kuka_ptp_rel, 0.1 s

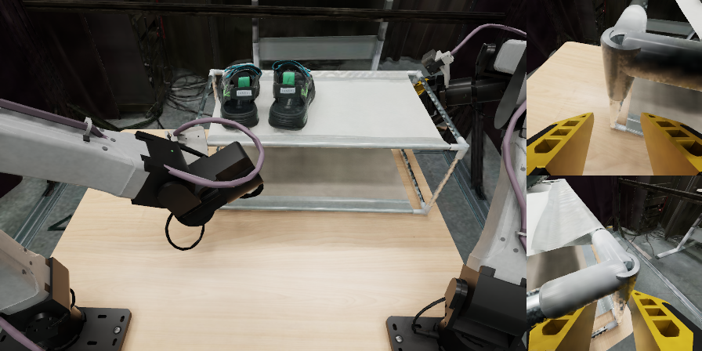R joints -21 139 118 -61 -66 -80, 512 -343 122, 38 83 -40, 91 -42 -1, 35. L joints -63 86 46 -31 -54 -69, 250 118 112, 82 19 -55, 26 -97 4, 54. Camera -163 -26 548, 69 4 -72, 3 -100 -2

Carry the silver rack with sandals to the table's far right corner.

R: PTP_REL {A1 -1.39, A2 1.12, A3 2.98, A4 -5.22, A5 -0.04, A6 -4.12}
R: GRIP(37.7)
L: PTP_REL {A1 -2.94, A2 0.79, A3 1.75, A4 -5.91, A5 -0.60, A6 -5.62}
L: GRIP(54.8)
